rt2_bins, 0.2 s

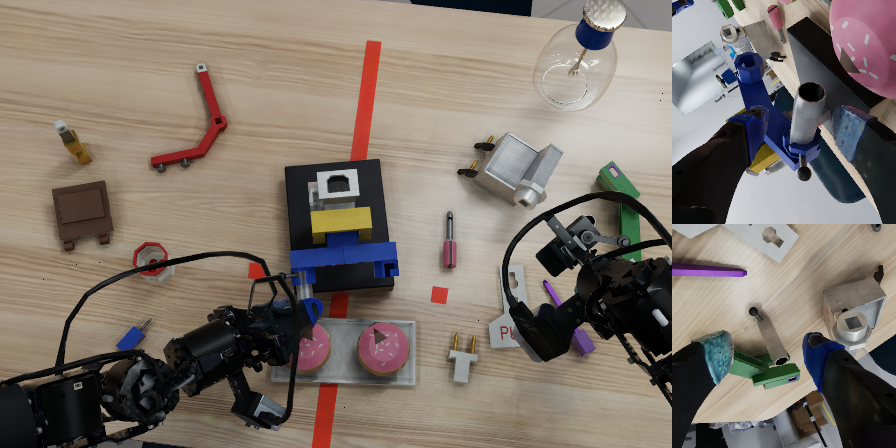R 316 -245 87, 42 11 -90, 60 72 36, 43. L 241 31 75, 59 -70 -40, 11 56 -82, 42. Camera 60 -25 895, 32 4 -95, 12 -99 0

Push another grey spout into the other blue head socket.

0 137 122 123 106 122 147 135 128 128 128 128 128 128 136
